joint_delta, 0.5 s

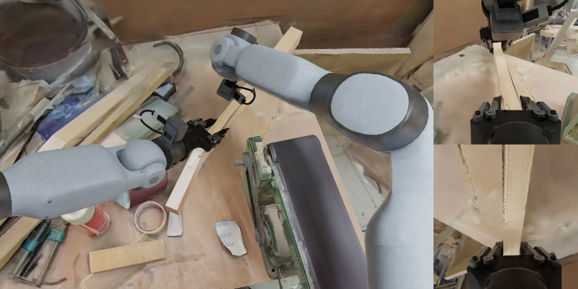R joints -140 -78 74 55 -2 -1 -61, 735 -241 116, 42 -38 -83, 67 75 -1, 29. L joints 143 64 -80 -94 -101 -4 -11, 583 -100 125, 50 -68 -54, -80 -59 0, 37. Camera 168 -16 883, 43 -7 -90, -16 -99 0

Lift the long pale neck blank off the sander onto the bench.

R446493534434452541517471 L539535496541493486475463
